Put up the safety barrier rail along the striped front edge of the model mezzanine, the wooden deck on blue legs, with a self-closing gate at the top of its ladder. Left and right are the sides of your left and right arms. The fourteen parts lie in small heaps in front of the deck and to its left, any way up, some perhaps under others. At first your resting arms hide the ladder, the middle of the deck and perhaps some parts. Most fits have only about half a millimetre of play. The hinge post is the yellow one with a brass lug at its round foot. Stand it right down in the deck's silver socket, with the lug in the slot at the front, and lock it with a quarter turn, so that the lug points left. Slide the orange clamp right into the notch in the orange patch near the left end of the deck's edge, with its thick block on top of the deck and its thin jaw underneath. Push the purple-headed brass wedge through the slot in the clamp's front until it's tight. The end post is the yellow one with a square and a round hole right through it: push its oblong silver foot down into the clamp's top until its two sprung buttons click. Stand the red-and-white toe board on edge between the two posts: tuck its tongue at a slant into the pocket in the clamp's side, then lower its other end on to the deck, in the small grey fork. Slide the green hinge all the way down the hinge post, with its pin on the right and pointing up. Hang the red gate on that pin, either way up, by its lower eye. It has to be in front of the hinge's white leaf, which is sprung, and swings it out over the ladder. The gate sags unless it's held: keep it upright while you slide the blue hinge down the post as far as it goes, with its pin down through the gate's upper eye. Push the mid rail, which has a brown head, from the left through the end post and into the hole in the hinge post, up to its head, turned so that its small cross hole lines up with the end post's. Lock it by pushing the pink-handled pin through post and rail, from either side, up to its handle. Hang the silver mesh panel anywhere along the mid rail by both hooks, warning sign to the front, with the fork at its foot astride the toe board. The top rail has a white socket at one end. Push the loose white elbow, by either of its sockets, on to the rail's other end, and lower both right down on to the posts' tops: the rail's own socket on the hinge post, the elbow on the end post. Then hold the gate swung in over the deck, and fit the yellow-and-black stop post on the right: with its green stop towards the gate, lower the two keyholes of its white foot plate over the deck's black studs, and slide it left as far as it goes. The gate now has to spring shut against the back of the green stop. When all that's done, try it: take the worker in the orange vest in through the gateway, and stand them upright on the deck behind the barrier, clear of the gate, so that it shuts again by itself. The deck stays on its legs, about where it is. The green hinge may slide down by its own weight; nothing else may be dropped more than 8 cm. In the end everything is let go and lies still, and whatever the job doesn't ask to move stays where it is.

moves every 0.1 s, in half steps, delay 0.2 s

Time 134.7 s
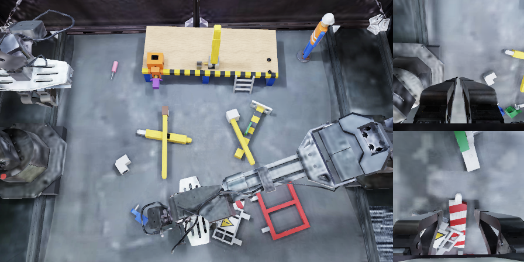C572 R508696259525597503518499402045 L423646312501600500400501495002

hold
R500502500500498500460
R500502500500498500460
R500502500500500500467
R500502500500500500476
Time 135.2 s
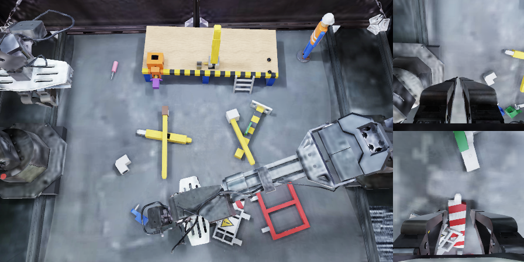C572 R508697259525597504519499402029 L423646312501600500400501495002

R500502500500500500476
R500502500500500500476
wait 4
R499494518 L518506492493488494520
R495488535499500503490 L536510487487472490520
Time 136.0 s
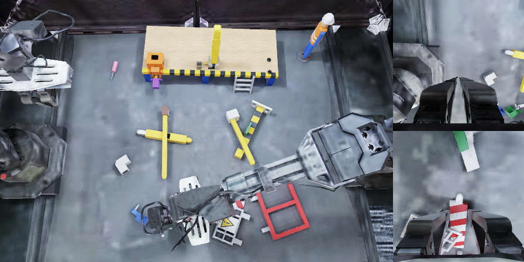C572 R508697259525597504519499402025 L423646312501600500400501495002

R493476546 L548514484482464488512
R489464557500502504490 L550516486482462488500
R485448563504500505490 L549514488480460489500
R482434560508496508490 L549514488479460491500
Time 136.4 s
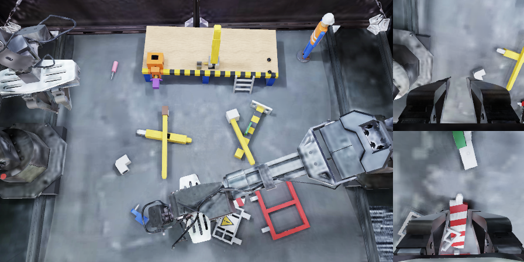C572 R509696261526597503521498402025 L429648310507600493402505480020

R478444561516486506490 L547514489479460491500
R471458566525476507490 L547512489479460491500
R465468571529472507490 L546510490478460494500
R465474571533472506490 L544510490478460494500
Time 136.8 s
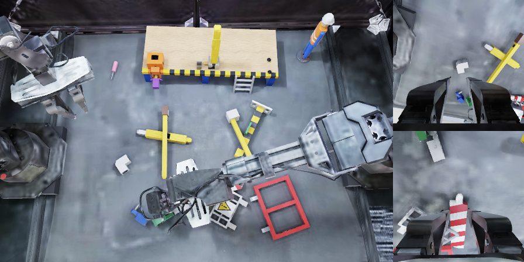C572 R507692271525596511527504404025 L438650308515597484410507457020

R462478570535472505490 L543510493478460494500
R460478566536472504490 L543508495478460494500
R457474559536472502490 L540510496477460497500
R457470557536470502490 L540508496475460497500
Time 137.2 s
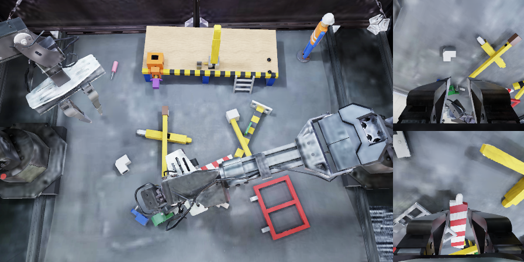C572 R502690283520593532543521412025 L446651307523594476423503437020

R456466555536472502490 L540508496476458499500
R455462553538472502490 L540508498476458499500
R456458551538474502490 L539506501476460499500
R455454547539474501490 L538506502476460499500
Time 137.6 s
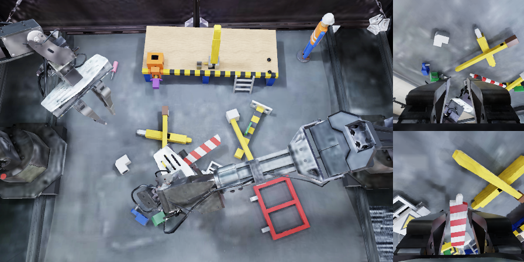C572 R495687292512584553559537428025 L453652306531590470440494420020

R455450543539476501490 L536506504476460499500
R456444540539478501490 L536504504476460499500
R455438538541478500490 L535506507474460500500
R457436533541478500490 L535506505474460500500
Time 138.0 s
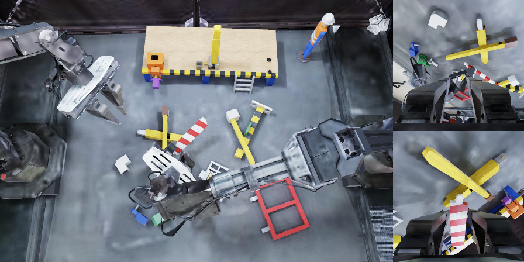C572 R488682299503570571571549449025 L460653307539586466460482410020

R457432527541480500490 L534506508473460503500
R458428524543482499490 L532506510473460503500
R472444516529490503490 L533506512473460503500
R486460508516496506490 L534504514475458502500
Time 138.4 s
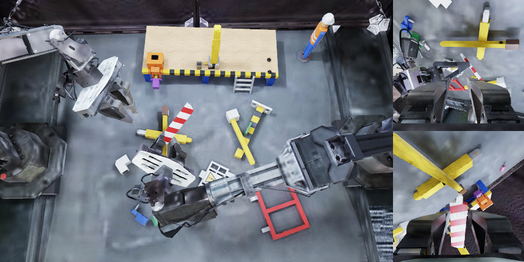C572 R481675304494552585579555472025 L466654308546581463481468407020

R493470505508500508490 L532504515475460502500
R495476504505500507490 L530506516473460503500
R497478503502502506490 L530508514471460503500
R497478503502502506490 L528508514473462503500
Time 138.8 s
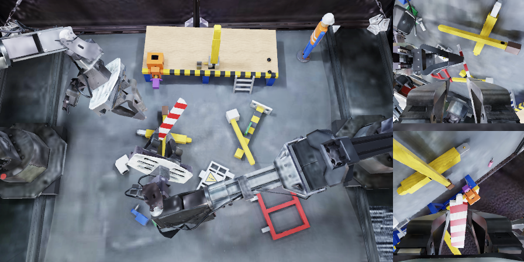C572 R479672305491544589580557480025 L472656310553576463503455411020

R496480502 L517506510481474501500
R498484501 L513506505487484501500
R498488501 L511508500492488501500
R498492501 L512510497494490500500
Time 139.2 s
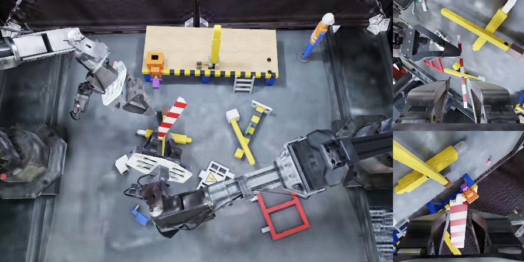C572 R479670306491543590579558480025 L476657312558573463518444419020

R500492500 L512510493494492500500
R500494500 L511510489494494500500
R500494500 L511510489494494500500
R500494500 L507508491494496500500
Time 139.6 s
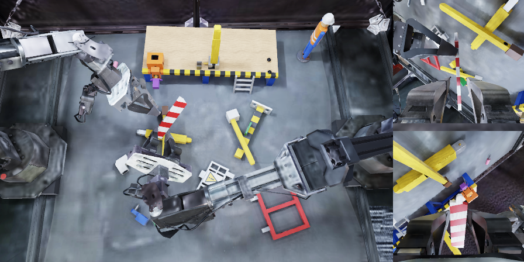C572 R479670306491543590579558480025 L478659313559572464522443421020

R500494500 L503504492496496500500
L501500493
L500498494
L499498492
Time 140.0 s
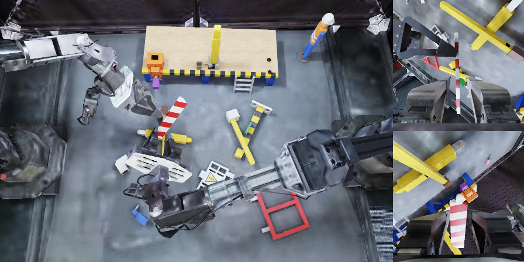C572 R479670306491543590579558480025 L479661313560572464523442422020

L499498492
L500496494
L500494496
L501494497
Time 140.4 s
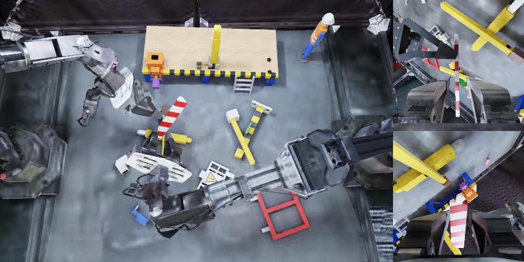C572 R479669306490543590578559480025 L479661312560572464524441423020

L500496500
hold
hold
hold
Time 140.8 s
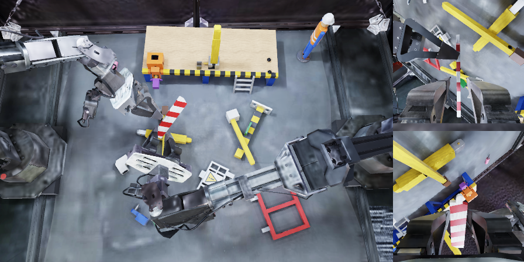C572 R479669306490543590578559480025 L480661312560571464524441423020

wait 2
L502504499
L505508496501498502500
L505514491502498504500
L506516489502498506500
L509518490
L508520492
L508522492
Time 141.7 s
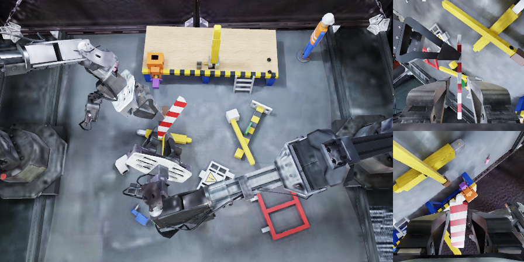C572 R479669306490543590578559480025 L481661311560572466526442423020

L506520493
L508520492
L508520492
L510522492
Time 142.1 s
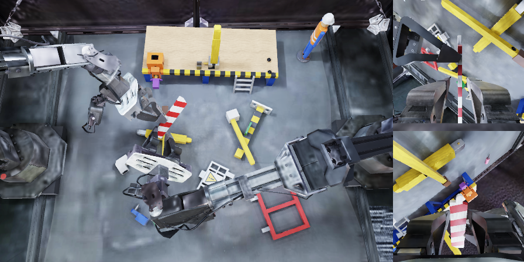C572 R479669306490543590578559480025 L482663310560572467527442423020

L508520492
L504516494
L503512497
L501510497
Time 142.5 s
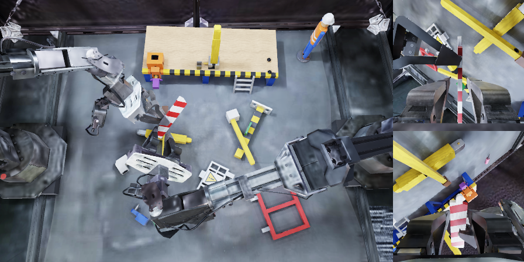C572 R479669306490543590578559480025 L483665309560572466527442423020

L498512496
L499510498
L499508498
L499504498
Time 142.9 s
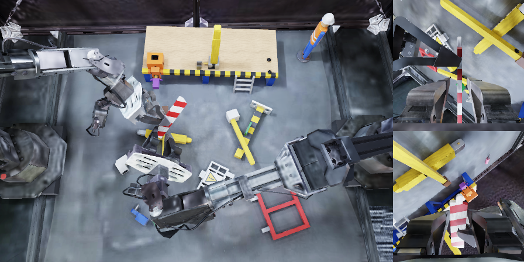C572 R479669306490543590578559480025 L484665309560573466527442423020

hold
hold
L500502500500500500479
L500502500500500500479
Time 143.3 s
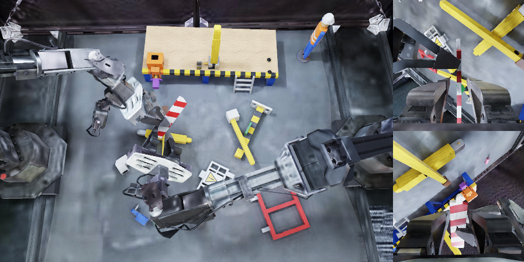C572 R479669306490543590578559480025 L484666309559573466527442423020

L500500500500500500491
hold
hold
hold
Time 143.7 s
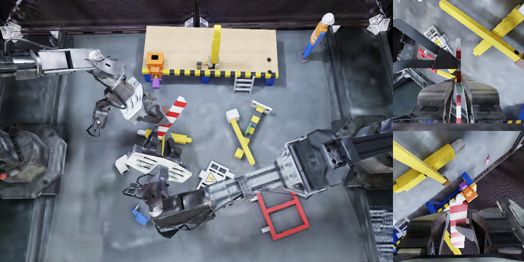C572 R479669306490543590578559480025 L484666309559573466526442423005

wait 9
R500502500500500500524
R500502500500500500524
R500502500500500500520
hold
hold
hold
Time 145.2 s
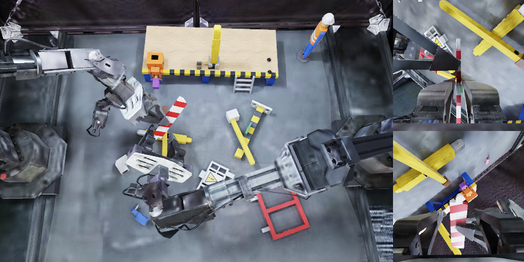C572 R479669306490543590578559480047 L484666309559573466526442423005

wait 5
R502490484 L511500517510512502496
R503482466 L523500534518524508496
R508466451495496498500 L533496553526532511496
R514458444490492498500 L534492566529530512496
R523444445481488497500 L528492568528526510496
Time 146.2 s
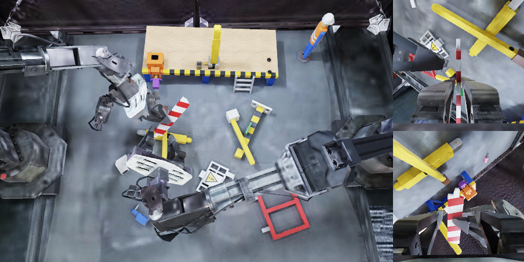C572 R479667303490543590578559480047 L485668311553577465521448417005

R530440448477484497500 L522494569526520511496
R534446456476484495500 L521494565524516510496
R539452458476484495500 L519492566524512510496
R546454459475484493500 L518490568524512510496
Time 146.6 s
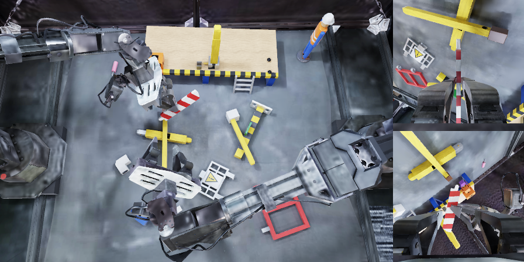C572 R483657293485552584580557479047 L489669320540586469509463408005

R547452457475482493500 L515488572524512510496
R532472472483488496500 L512488554518506506496
R536478472483486496500 L510488556518504506496
R549476471481484495500 L511488567521506509496
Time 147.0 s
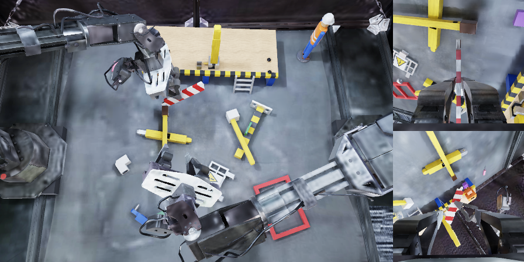C572 R490648287478563574582553479047 L490670329531592477503475403005

R558464463476482495500 L512486575524508510496
R542478470484486494500 L509486559518504506496
R545486473484486494500 L507484553517502504496
R556488474482486492500 L506482556518502506496
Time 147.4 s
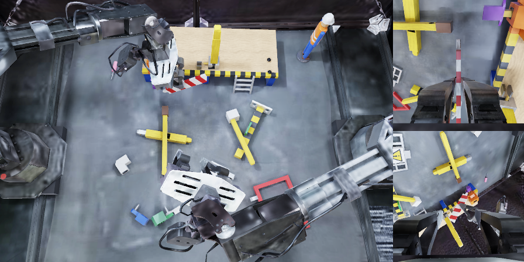C572 R498641282473571564584550480047 L492670337523596485499485401005

R565478469476482495500 L507482564520502507496
R546490476483486496500 L506482552515500505496
R550498496484490494500 L505482543513500501496
R559502512483494490500 L505482543513500499496
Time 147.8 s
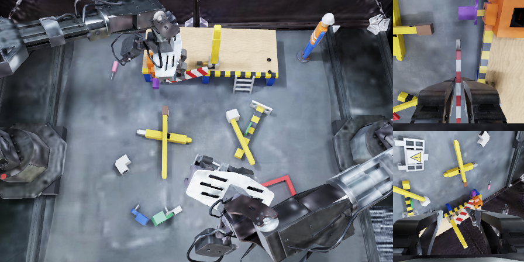C572 R508635278469578554586547481047 L492670344517598492497493400005

R569500521480496489500 L504484546512500502496
R560506544482504488500 L506486545511500500496
R551516559486510486500 L504490542507498497496
R544522570488516486500 L505494539505498496496
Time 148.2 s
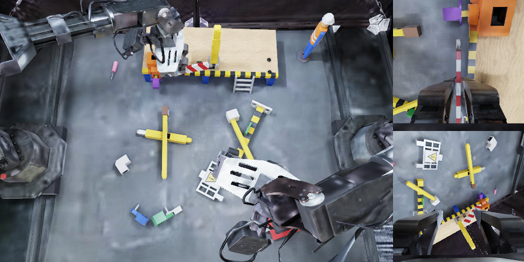C572 R519632279469584544588543480047 L492671349514599496496497400005

R529522549493512488500 L504490535505498496496
R530524546493512488500 L504484526505498496496
R539526551492512486500 L508478518506500493496
R547528565489516485500 L507478517506500493496
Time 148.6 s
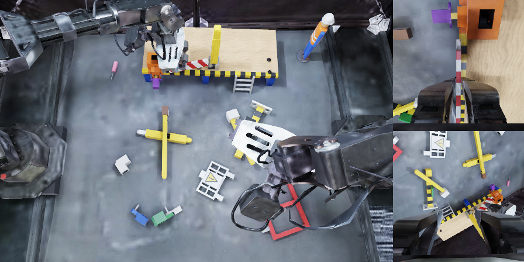C572 R526631290475588540587538470047 L492673352513599497496497400005

R533524547493512488500 L505480517504500494496
R536526544491514489500 L504480516505498496496
R546530542488514488500 L504480514505498496496
R555530555488518486500 L504484509
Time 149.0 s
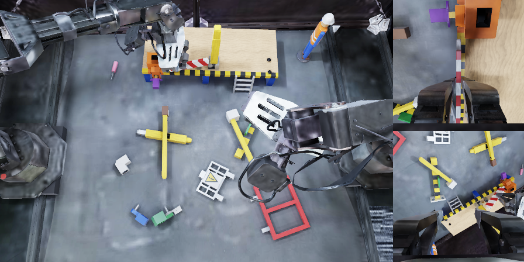C572 R533632299481591538585534460047 L492672353514599497496498400005

R537528543491514489500 L502488506
R541530535488514488500 L502488504
R551532533486514486500 L501490502
R563534543484520487500 L501492502
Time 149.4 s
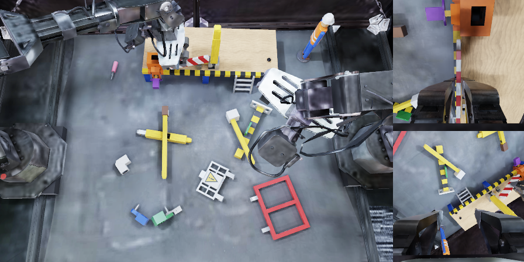C572 R541633308487593534582529451047 L493671354515599498496499400005

R544530532489514489500 L500494500
R545532525487514490500
R557536522485516489500
R569536530480522489500
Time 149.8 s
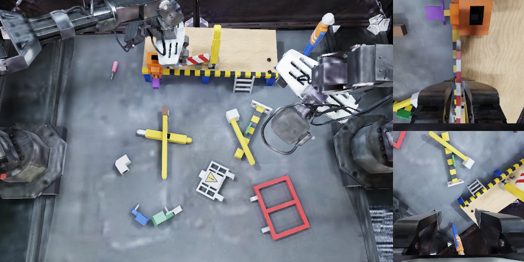C572 R551635314492595529577524441047 L493670354515599499497500400005

R548532521485516489500
R548534512483516490500
R560538508481518491500
R572540511477522492500
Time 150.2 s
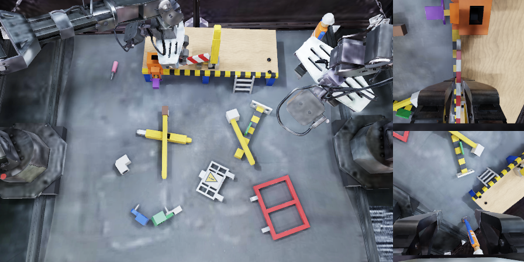C572 R561637319496597523570519431047 L493670354516599499497500400005

R568542507478522494500
R558538500478520494500
R545536494481516495500
R536534494482512494500
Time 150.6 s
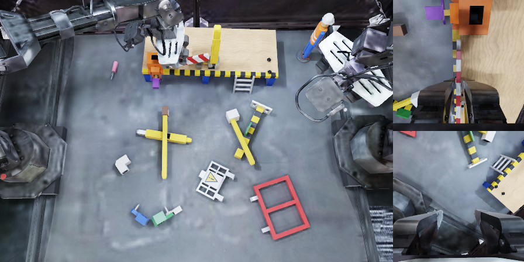C572 R574640321498599514561512422047 L493670354516599499497500400005

R519528494486506493500
R513526495486506493500
R512528493486506493500
R514526492487506495500
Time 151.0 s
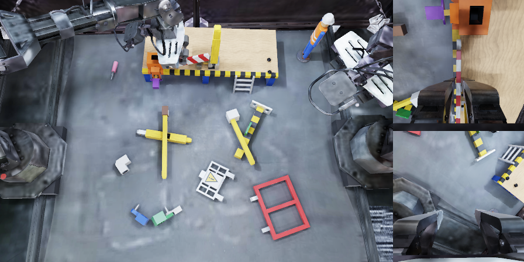C572 R580643321498600509555509417047 L493670354516599499497500400005

R512524493489504494500
R510524494487504495500
R510526494487504495500
R510526494486506493500
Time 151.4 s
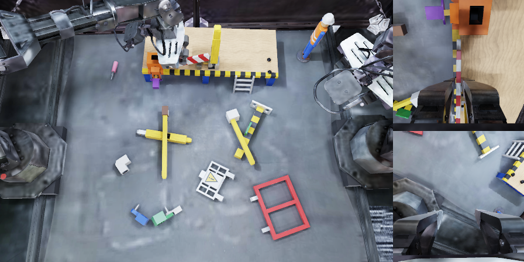C572 R583644320497600507551507415047 L493670354516599499497500400005

R504522494489504494500
R500520496491500493500
R497518497491500493500
R494518496490498491500
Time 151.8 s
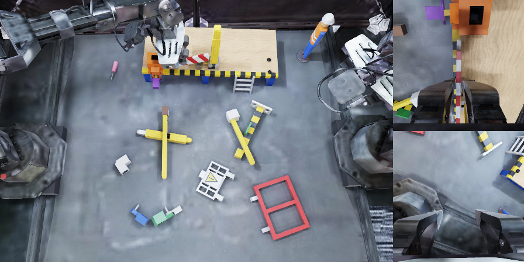C572 R586645319497600505549506413047 L493670354516599499497500400005

R495516498491498493500
R495518498491498493500
R495514498493500494500
R497510499494500496500
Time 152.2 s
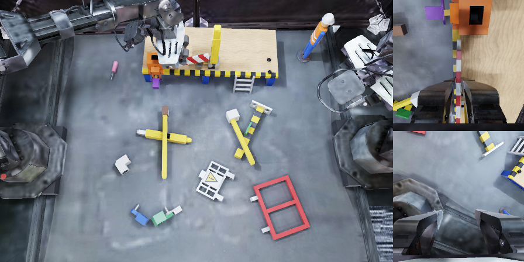C572 R585646319497600503549504413047 L493670354516599499497500400005

R499504498
hold
hold
hold
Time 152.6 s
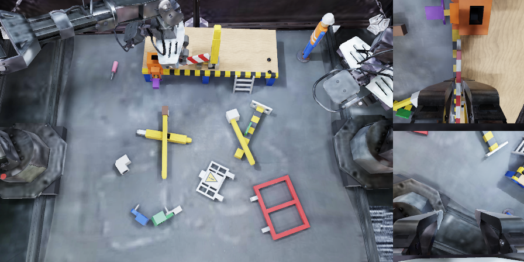C572 R585647319499600501549501413047 L493670354516599499497500400005

L500506504500500504496
L499510509499500507496
L501512513499500509496
L502518516498498510496
L503520518498498510496
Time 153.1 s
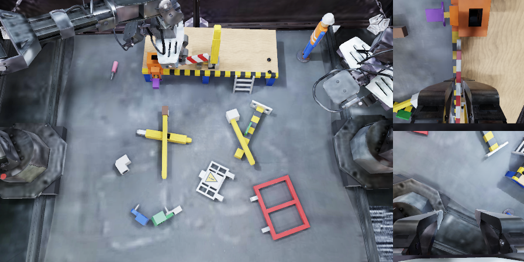C572 R585647319499600500549501413047 L492670355514599499496500400005

L501520517498498510496
L502514514499498507496
L502512510
L503510507
